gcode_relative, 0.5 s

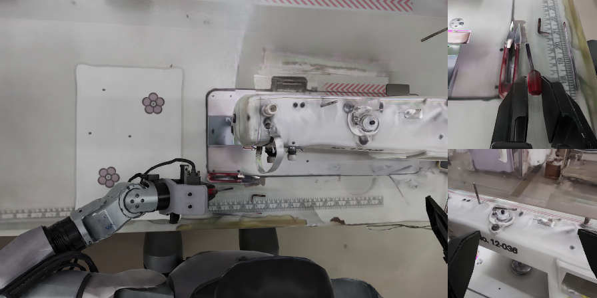R 170 -272 308, 87 41 -28, 41 -91 -3, 82. L 129 30 36, 3 -85 -53, -100 -3 0, 12. Camera 207 118 752, 1 -15 -99, 5 -99 15

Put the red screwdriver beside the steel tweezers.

T1 G91 G1 X0.0 Y0.0 Z0.0 A0.0 B0.0 C0.0 S81.8
T2 G91 G1 X-12.4 Y-20.2 Z-16.5 A0.6 B0.0 C-0.4 S0.0
